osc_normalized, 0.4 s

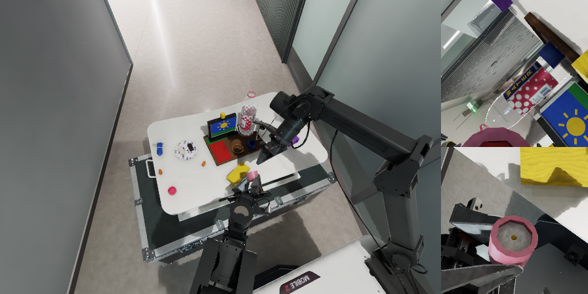R 391 -40 158, -15 60 -79, 30 -73 -61, 52. L 371 -3 89, 73 -67 -14, 39 58 -71, 38. Camera 142 209 709, 52 -20 -83, -37 -93 0

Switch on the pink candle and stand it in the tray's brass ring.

[0.000, 0.000, 0.000, 0.000, 0.000, 0.000, -0.20, 0.016, -0.012, 0.054, 0.104, -0.222, 0.003, 1.00]
